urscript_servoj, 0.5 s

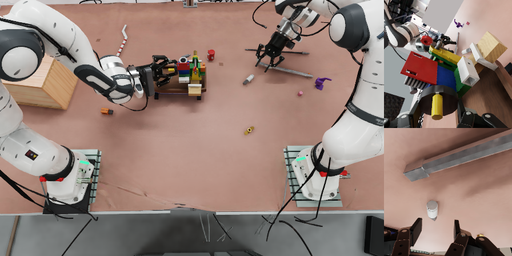R joints 11 37 -7 -104 35 102 27, 478 -350 64, -54 46 -71, -67 -74 3, 51. L joints -30 17 -6 -144 -147 120 -128, 417 74 160, 39 -90 -22, -50 -1 -86, 56. Camera -225 8 1027, 37 -1 -93, -2 -100 0
servoj([0.1993, 0.6425, -0.1247, -1.8101, 0.6132, 1.7765, 0.4705]) # right
rq_move(108) # right
servoj([-0.5318, 0.2906, -0.1029, -2.5056, -2.5630, 2.0971, -2.2258]) # left
rq_move(93) # left

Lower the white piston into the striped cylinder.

servoj([0.1965, 0.6514, -0.1069, -1.8434, 0.6828, 1.8486, 0.4669]) # right
rq_move(107) # right
rq_move(208) # left
